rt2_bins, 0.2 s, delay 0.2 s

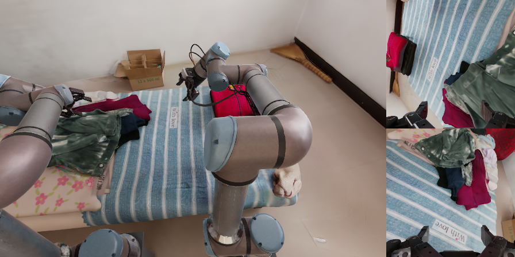R 645 -20 267, 18 56 -81, 88 28 39, 87. L 585 436 269, 34 -57 -75, -30 69 -66, 87. Camera -107 -31 901, 63 -4 -78, -8 -100 -2

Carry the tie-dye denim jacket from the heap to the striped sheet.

0 124 169 128 127 142 117 1 117 173 127 132 133 130 0
